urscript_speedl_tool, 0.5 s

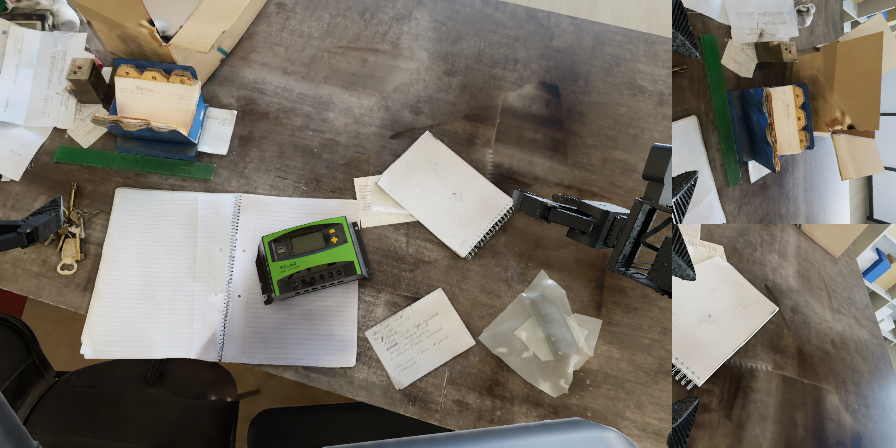R 310 709 320, -45 63 63, 87 48 13, 95. L -426 618 294, 26 58 77, 94 2 -33, 95. Camera 800, 0 94 35, 100 0 0

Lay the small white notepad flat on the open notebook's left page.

speedl(in_tool([-0.068, -0.038, 0.003, 0.02, -0.17, 0.03]), a=5) # right
rq_move(0) # right
speedl(in_tool([0.000, 0.000, 0.000, 0.00, 0.00, 0.00]), a=5) # left
rq_move(0) # left
